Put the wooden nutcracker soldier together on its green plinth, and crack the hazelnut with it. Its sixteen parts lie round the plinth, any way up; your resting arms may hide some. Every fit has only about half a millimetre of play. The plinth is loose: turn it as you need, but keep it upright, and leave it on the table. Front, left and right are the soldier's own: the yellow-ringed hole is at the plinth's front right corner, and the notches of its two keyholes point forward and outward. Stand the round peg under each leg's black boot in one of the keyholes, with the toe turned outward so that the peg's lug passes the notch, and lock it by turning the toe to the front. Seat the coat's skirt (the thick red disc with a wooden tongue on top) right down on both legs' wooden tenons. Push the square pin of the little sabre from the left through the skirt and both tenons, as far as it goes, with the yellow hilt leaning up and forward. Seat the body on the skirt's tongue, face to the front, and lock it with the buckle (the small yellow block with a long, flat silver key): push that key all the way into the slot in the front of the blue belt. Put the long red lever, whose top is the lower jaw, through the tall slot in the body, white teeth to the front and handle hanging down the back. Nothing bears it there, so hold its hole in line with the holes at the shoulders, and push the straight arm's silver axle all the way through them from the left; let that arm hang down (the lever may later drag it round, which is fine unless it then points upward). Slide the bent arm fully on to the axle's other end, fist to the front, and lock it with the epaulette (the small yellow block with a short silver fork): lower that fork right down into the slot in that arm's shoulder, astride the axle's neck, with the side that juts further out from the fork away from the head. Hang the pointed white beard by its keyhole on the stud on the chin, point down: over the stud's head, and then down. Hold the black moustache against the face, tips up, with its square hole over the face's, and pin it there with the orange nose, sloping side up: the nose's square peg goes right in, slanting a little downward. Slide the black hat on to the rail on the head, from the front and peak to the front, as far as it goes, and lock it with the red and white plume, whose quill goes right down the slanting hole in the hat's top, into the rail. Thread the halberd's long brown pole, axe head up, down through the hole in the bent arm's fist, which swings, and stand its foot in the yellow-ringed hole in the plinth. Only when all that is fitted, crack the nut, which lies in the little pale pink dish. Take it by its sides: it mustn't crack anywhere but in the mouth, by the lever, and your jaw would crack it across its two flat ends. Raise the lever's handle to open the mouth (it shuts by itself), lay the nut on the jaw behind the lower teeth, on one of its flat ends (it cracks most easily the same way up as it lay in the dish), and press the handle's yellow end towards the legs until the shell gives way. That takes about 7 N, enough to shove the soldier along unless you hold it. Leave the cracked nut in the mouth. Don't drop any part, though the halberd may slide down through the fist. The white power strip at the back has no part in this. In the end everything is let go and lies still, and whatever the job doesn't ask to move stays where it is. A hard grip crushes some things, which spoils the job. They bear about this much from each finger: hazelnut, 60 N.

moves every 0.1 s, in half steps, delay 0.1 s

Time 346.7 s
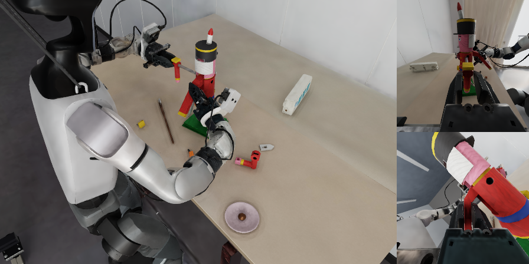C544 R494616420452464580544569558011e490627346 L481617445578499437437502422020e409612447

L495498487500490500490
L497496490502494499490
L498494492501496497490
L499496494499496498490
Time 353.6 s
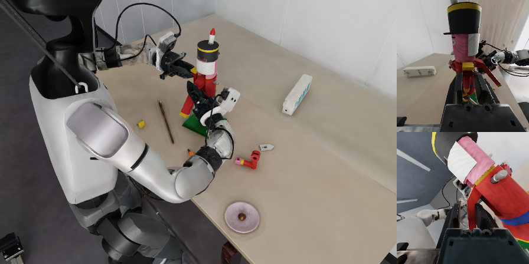C544 R494616420451463579543569559024e490627346 L495617431581500442442503419019e414615446

R504504500
R503504501
R502502499
R507506492
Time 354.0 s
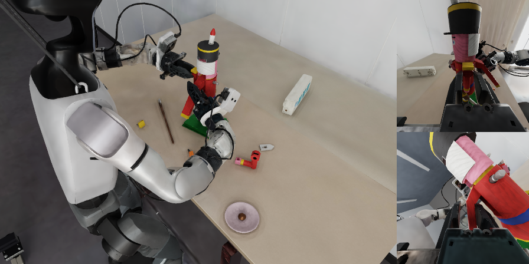C544 R494616420452464580544569558024e490627346 L495617431581500442442503419019e414615446

R510508485
R517510474
R520512470
R520512470
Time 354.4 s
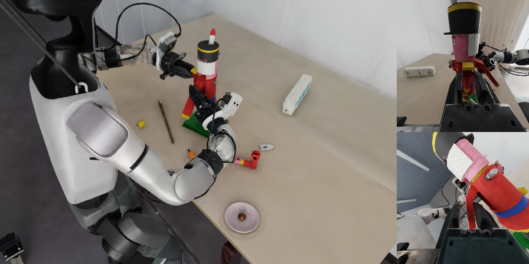C544 R496618417452464580544569557024e490627344 L495617431581500442442503419019e414615446

R515508475
R514506480
R512504484
R513504486
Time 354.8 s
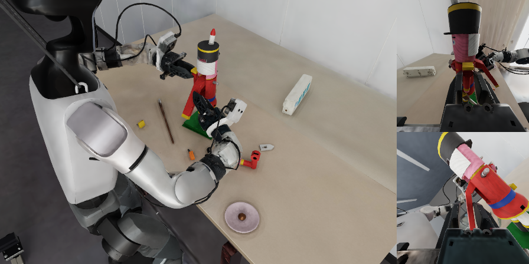C544 R498620414451464580543569558024e491626342 L495617430581500442442503419019e414615446

R513506486
R512506484
R510506485
R508504491
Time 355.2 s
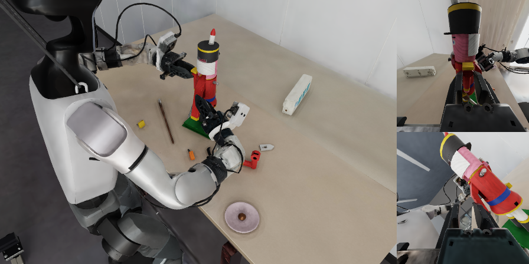C544 R499621411452464580543569558024e491626341 L495617430581500442442503419019e414615446

R507500496
R503500498
hold
hold
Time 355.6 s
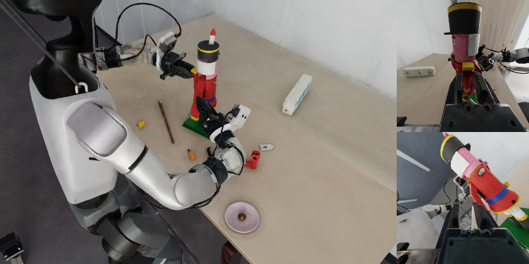C544 R500621410452464580543569558024e491626341 L495617430581500442442503419019e414615446

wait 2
L498500501500500500515
L498500501500500500515
L498498501500500500511
L501488502
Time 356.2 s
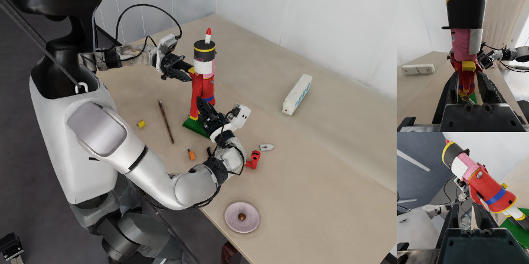C544 R500621410452464580544569558024e491626341 L495618430581502442442502419032e414615446

L501490502
L499490503
L499492503
L498494504
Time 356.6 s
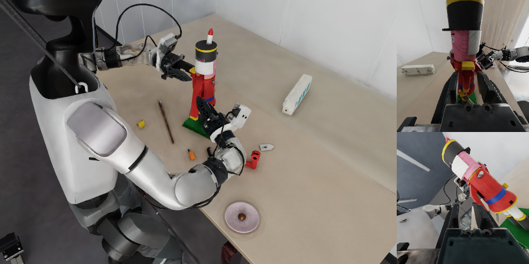C544 R500621410452464580544569558024e491626341 L495618430581502442442502419033e414615446

L494496506
L487498510
L484500512
L484502512
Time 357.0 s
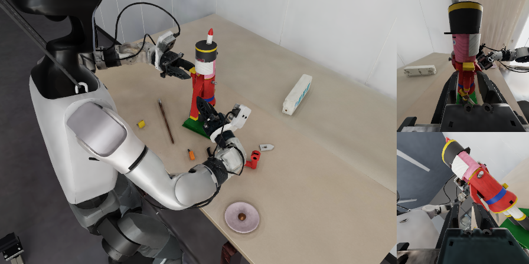C544 R500621410452464580544569558024e491626341 L494617431581501442442503419033e413614447

L485500511
L485502511
L486502513
L488502512
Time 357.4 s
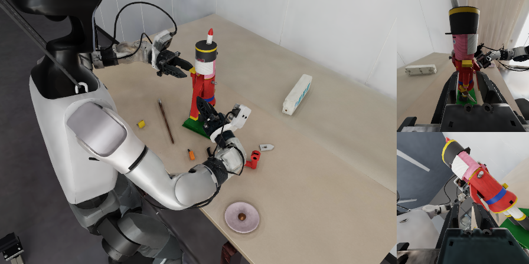C544 R500621410452464580544569558024e491626341 L491617433581501442442503419033e411614447

L492502509
L496502505
L498504504
L498504504
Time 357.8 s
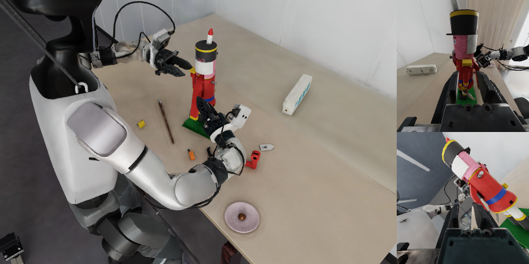C544 R500621410452464580544569558024e491626341 L490617434581501442442503419033e410614447

L498504504
L499504503
L499504503
hold
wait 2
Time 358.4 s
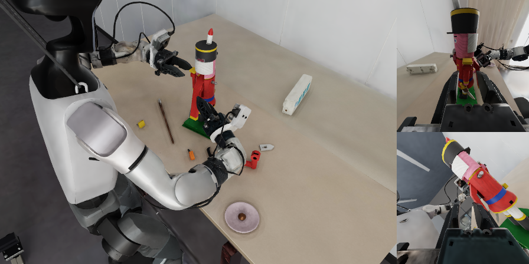C544 R500621410452464580544569558024e491625341 L490617434581501442442503419033e410613447

hold
R507500492498502497519 L492498498502500503500
R513500486496504493519 L484498496505500509500
R523502473488508484511 L469498483512500516500
R532506463484512477500 L461500472517500520500
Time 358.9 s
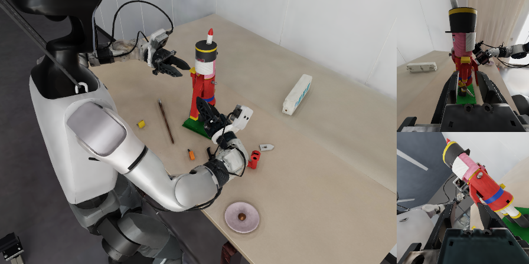C544 R502621408452467581547569555042e492625339 L488617434581506442442503419033e408611447

R537512460481514472500 L463510448521500520500
R538514462481516472500 L471518431523500516500
R529510474487514478500 L482516441519500510500
R526510478487512482500 L492524442518500503500
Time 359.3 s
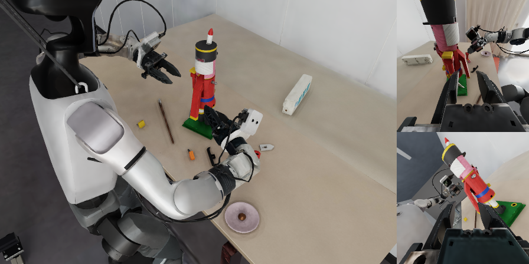C544 R508623401455483588561566544043e493621332 L481619426580522444442506419033e401604447

R529512478486514480500 L501534439519498501500
R533516474485516479500 L502540432521498500500
R532518475487516478500 L504546428518498499500
R533518476486516476500 L510548429516498495500
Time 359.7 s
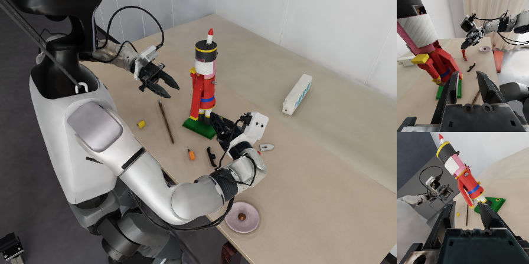C544 R512626397461495592571562534043e492618328 L481623415581528448443515419033e401605446

R534518478484518477500 L510550429516498495500
R537520476483520475500 L514552432515498494500
R539522475482520473500 L515552431514498492500
R534516478485516479500 L512544445510498494500
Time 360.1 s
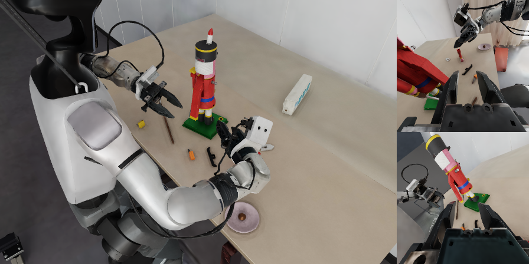C544 R517629393470509595582554520043e492617325 L484631403583527451445523420033e406615445

R535518477484520477500 L505536458510498497500
R539524472481524472500 L505528465507500496500
R544528468477526469500 L503516473
R545524469478526466500 L501510486
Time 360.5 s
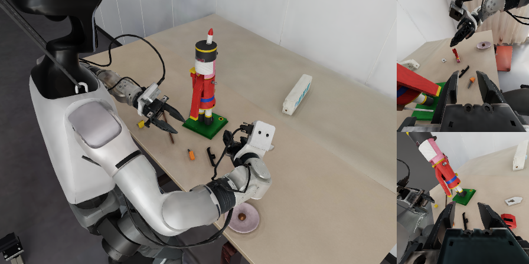C544 R523635388486525596591541503043e489615320 L486636396584527453447528420033e410622441

R544522468476528467500 L499504494
R542522469479528468500 L499502494
R532512479484518477500 L498502492
R528508481487516478500 L498500492
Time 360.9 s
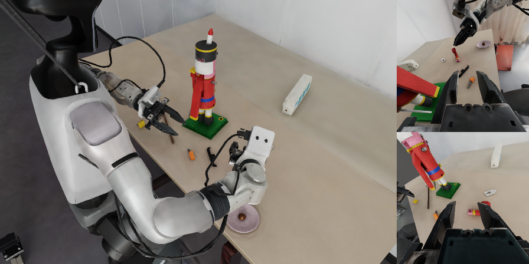C544 R528639383504538593596525486043e487614317 L486637396584527453447528420033e411623441

R526510478486518480500 L499500494
R524510477486518480500 L499498494
R519504484489512485500 L500498496
R517502485491512484500
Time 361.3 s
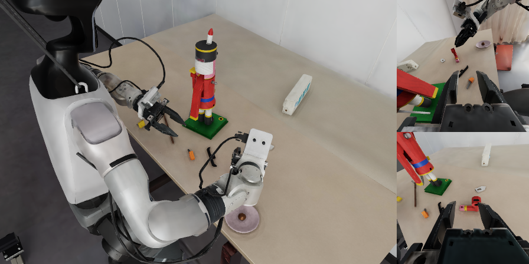C544 R531641381514543589596517477043e485613315 L486637395584527453446529421033e411623441

R519506484489512485500
R518508483489514485500
R518506483489512485500
R516506484490512487500 Le504492507
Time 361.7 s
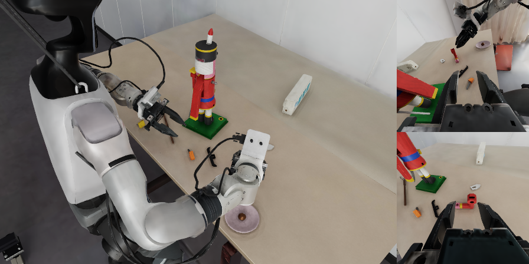C544 R532643379523547585595508470043e484613314 L486637395584527453446529421033e411623441

R515504486490512487500 Le505490509
R512502488494508490500
R510500489496504493500
R511498491497504495500
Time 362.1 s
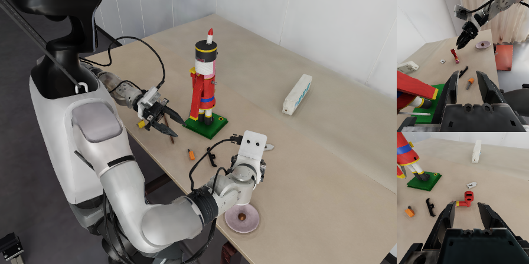C544 R533644378528548583594503467043e483613313 L486637395584527453446529421033e412622442

R509498492
R509498492
R508500491
R507500492
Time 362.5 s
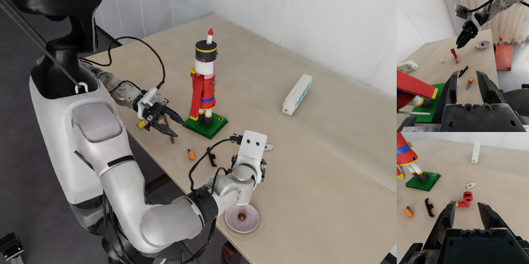C544 R533643378529548583594501466043e483613313 L486637395584527453446529421033e412622442

R506500494
R502500496
R503502498
hold
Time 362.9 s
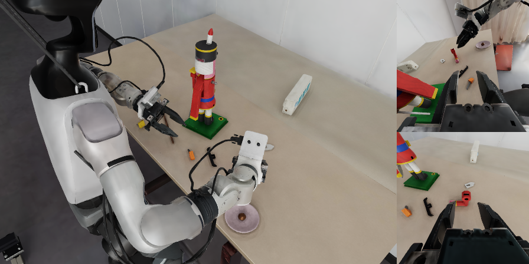C544 R534643377530549582594501466043e483613313 L486637395584527453446529421033e412622442

hold
hold
hold
R500504507
R503508512
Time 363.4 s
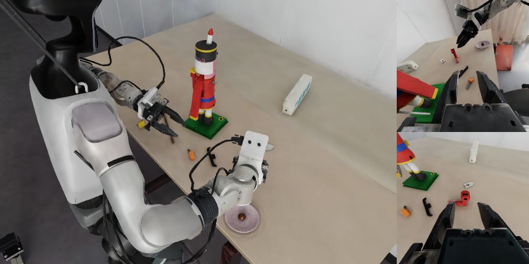C544 R534643378530548582594500465043e484613313 L486637395584527453446529421033e412622442

R507516524
R509522527
R505520520
R504520514
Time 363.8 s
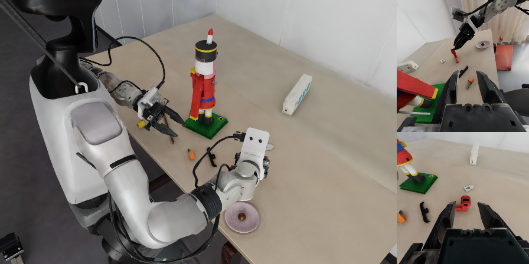C544 R536645382530548582594500466043e485615316 L486637395584527453446529421033e412622442

R504516514
R502514515
R501514513
R502512515
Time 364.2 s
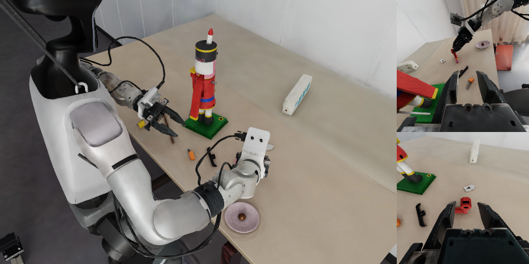C544 R537647384530548582594500465043e487617318 L486637395584527453446529421033e412622442

R504512514
R503512512
R500510512
R498506508
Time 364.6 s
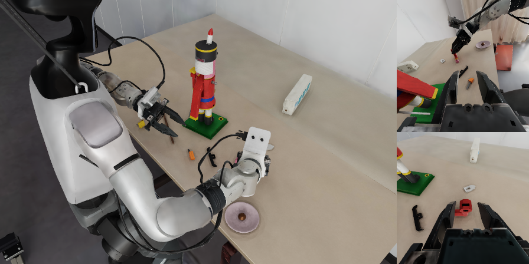C544 R538648386530549582594500465043e487618320 L486637395584527453446529421033e412622442

R497504506
R498502504501498502466
R498500504501498502466
R498500504500498500479
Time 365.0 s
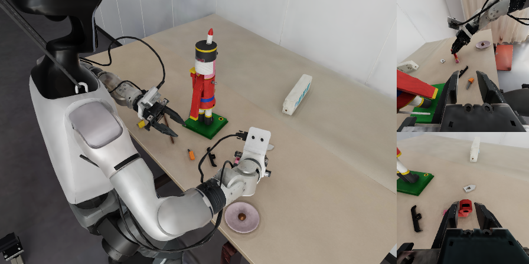C544 R538649386530549582594501465026e487618321 L486637395584527453446529421033e412622442

R496500505500498500488
R496500505500498500488
R496500505500498500488
R498500504
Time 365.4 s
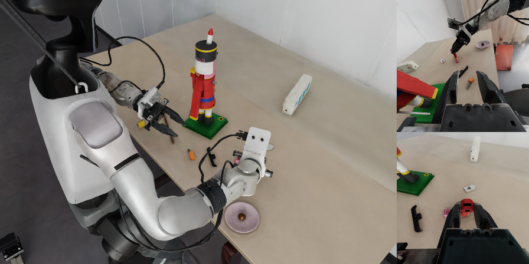C544 R538649386530549582594501465022e488618321 L486637395584527453446529421033e412622442

hold
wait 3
R500496500 L504492495497496502500
R500490500 L509484492494492501500
R500478500 L529468483484484505500
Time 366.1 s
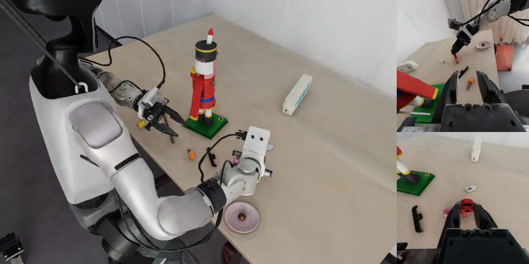C544 R537649387529549582594501466022e488618321 L487636394585527454447528420033e413623441

R503466498 L546456480478478506500
R504454500506504503490 L562466483478480510500
R501450502508506507490 L569482495481482516500
R501450502508508507490 L573492502483482515500
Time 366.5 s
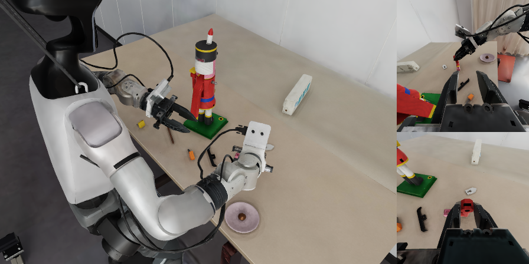C544 R537643387529549582594502466022e488615319 L497628390589523460457515411033e427628436

R493440504510508513490 L576500507484486516500
R486432508511508519490 L580506511486488515500
R482434508512508521490 L572508512489490513500
R477442509510504517490 L549508509492494509500
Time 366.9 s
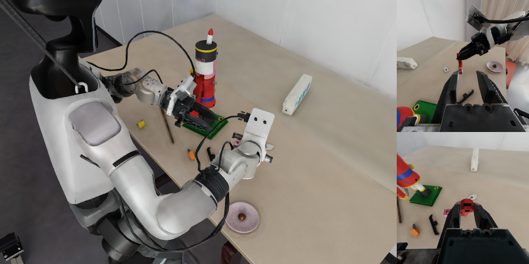C544 R535633388528548583592512462022e489612318 L511628390590527465463504407033e437628431

R475450508507502517490 L531504505493498504500
R476456507505500513490 L522498501
R480464505504500511490 L519494501
R484470505503500510490 L516492500499500498500
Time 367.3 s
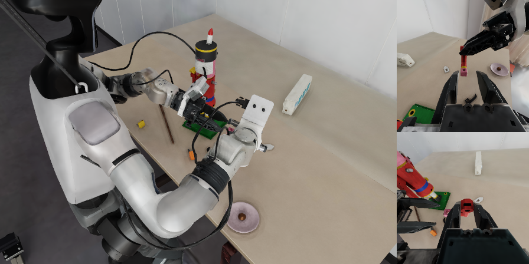C544 R531626390525548584590520462022e490610318 L515629391589529465464499407033e441627430

R490476503504500507490 L512494500
R491480501503500505490 L508492498
R491484501502500503490 L506492499
R489484502500500504490 L503490498
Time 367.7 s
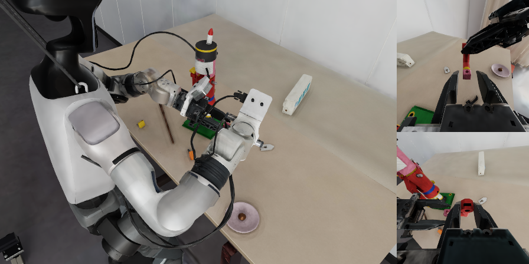C544 R529624390523548585590523463022e491608318 L516630391589530465464499407033e441626430

R489484502501500506490 L503490498
R491482501 L503490498
R495486499 L502492499
R499490498 L502494499
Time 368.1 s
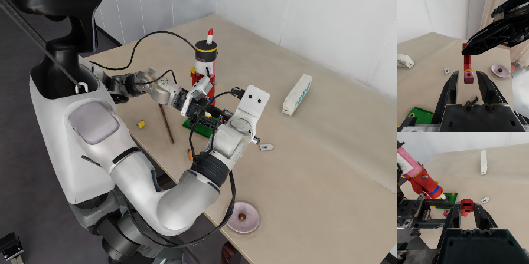C544 R527622391521549585590525463022e491608318 L516629391589529465464499407033e442626430

R503494498
R503496498
R503496498
R503496498
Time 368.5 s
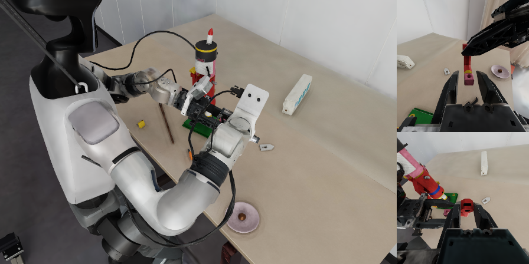C544 R526622391521549585590525464022e491608318 L516628391589528465464499407033e442626430

R503496498
R503498498
hold
hold
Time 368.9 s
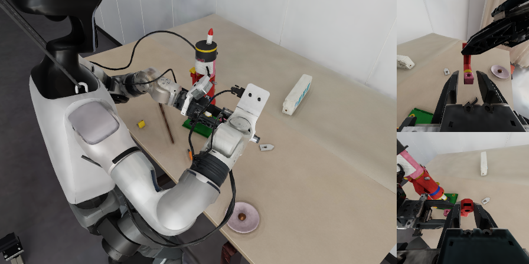C544 R527621391521548585589526463022e491607317 L516628391589528465463499407033e442626430

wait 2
L506504499498500501500
L513504495
L524508493
L524510490
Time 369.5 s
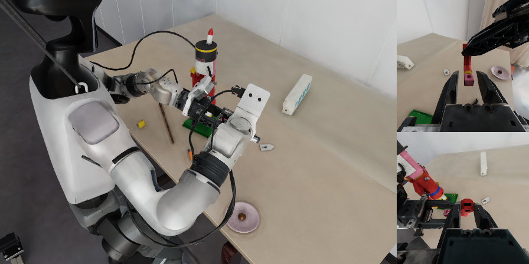C544 R527621391521548585589526463022e491607317 L518628390589528465464499407033e443626429

L521512492499500503500
L518512494
L515510494
L515510494
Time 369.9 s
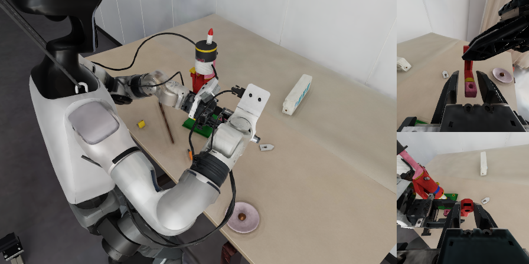C544 R527621391521548585589526463022e491607317 L522630389589528465464498407033e446625427

L513508495
L513508495
L512506493
L507506496
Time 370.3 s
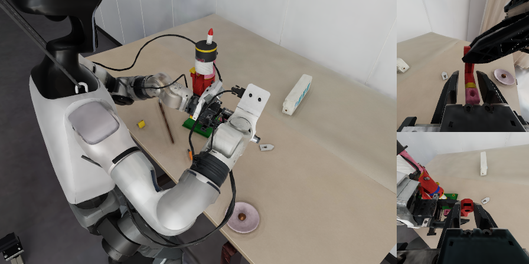C544 R527621391521548585589526463022e491607317 L524630388589529465464498407033e447625426

L503504498
L500502500500500500473
L500504500500500500473
L499502498500500500485
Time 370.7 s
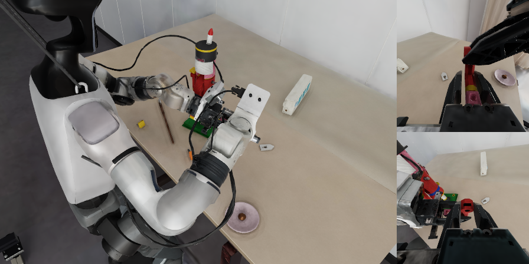C544 R527621391521548585589526463022e491607317 L524631388589529464464498407018e447625425

L500502500500498500492
L500502500500498500492
L500502500500500500492
hold
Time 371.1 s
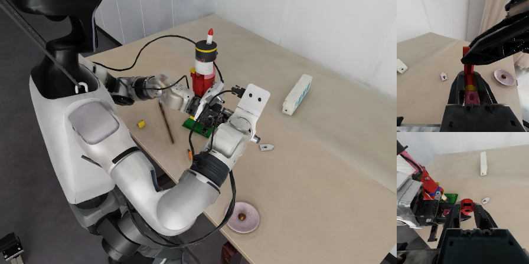C544 R527621391521548585589526463022e491607317 L524631388589528464463498407015e447625425

hold
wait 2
R500500500500500500514
R500500500500498500511
R500500500500498500507
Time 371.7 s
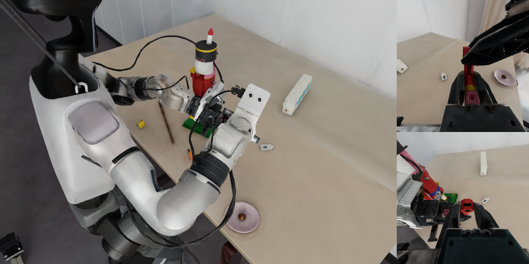C544 R527621391521548585589526463028e491607317 L524631388589528464464498407015e447625425

hold
hold
hold
R500496496
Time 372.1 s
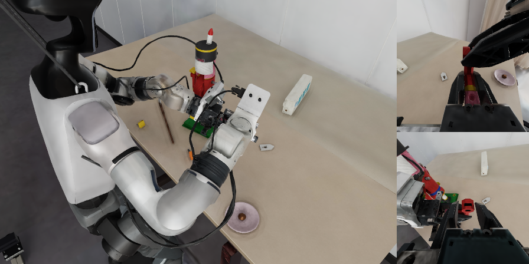C544 R527621391520548585589527464032e491607317 L524631388589528464464498407015e447625425

R497494490
R493490481
R492484479
R489482481
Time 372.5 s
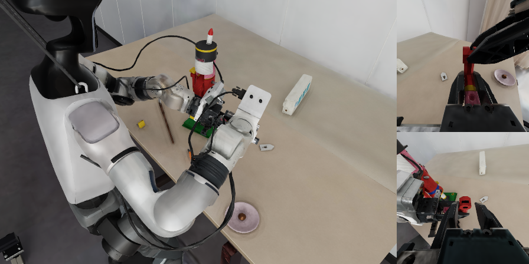C544 R527621388521549585589525463032e490606316 L524631388589528465464498407015e447625425

R491484484
R491488489
R492488491
R491490489
